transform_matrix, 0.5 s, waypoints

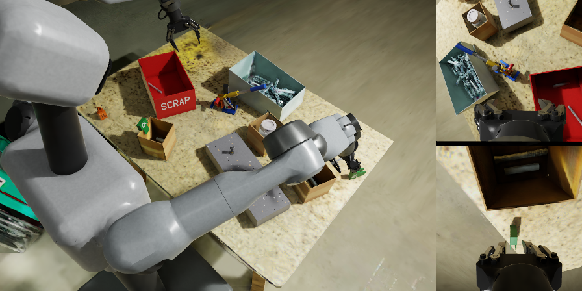R 759 -363 76, 44 -23 -87, 46 89 -1, 36. L 622 362 294, 21 -20 -96, -81 51 -28, 88. Camera -48 -480 1045, 43 44 -79, 71 -70 0
right matrix: -0.770 0.460 0.442 0.759 0.396 0.888 -0.235 -0.363 -0.500 -0.006 -0.866 0.076; gripper: 0.036
left matrix: -0.546 -0.812 0.206 0.622 -0.836 0.510 -0.204 0.362 0.061 -0.283 -0.957 0.294; gripper: 0.088

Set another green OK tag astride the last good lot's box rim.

right matrix: -0.764 0.470 0.442 0.779 0.407 0.882 -0.236 -0.374 -0.501 0.000 -0.865 0.026
left matrix: -0.546 -0.812 0.206 0.621 -0.836 0.510 -0.204 0.362 0.061 -0.283 -0.957 0.293; gripper: 0.089
